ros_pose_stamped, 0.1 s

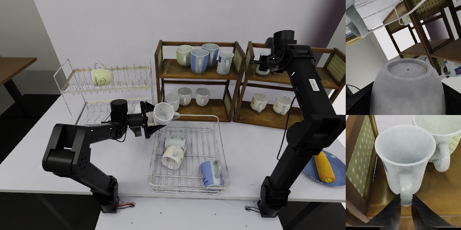R 433 -340 341, 81 -19 -55, -23 -97 -1, 13. L 281 112 178, 29 -95 -11, 87 22 43, 75. Camera -322 50 704, 76 2 -65, 2 -100 0
right_pose: {position: {x: 0.4334, y: -0.3402, z: 0.3413}, orientation: {x: 0.874, y: -0.105, z: 0.472, w: 0.051}}
right_gripper: {position: 0.0131}
left_pose: {position: {x: 0.2810, y: 0.1121, z: 0.1780}, orientation: {x: 0.565, y: 0.484, z: -0.267, w: 0.612}}
left_gripper: {position: 0.0748}

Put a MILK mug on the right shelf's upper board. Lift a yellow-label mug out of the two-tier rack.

right_pose: {position: {x: 0.4352, y: -0.3404, z: 0.3327}, orientation: {x: 0.873, y: -0.104, z: 0.473, w: 0.050}}
right_gripper: {position: 0.0000}
left_pose: {position: {x: 0.2811, y: 0.1122, z: 0.1780}, orientation: {x: 0.566, y: 0.484, z: -0.266, w: 0.612}}
left_gripper: {position: 0.0343}
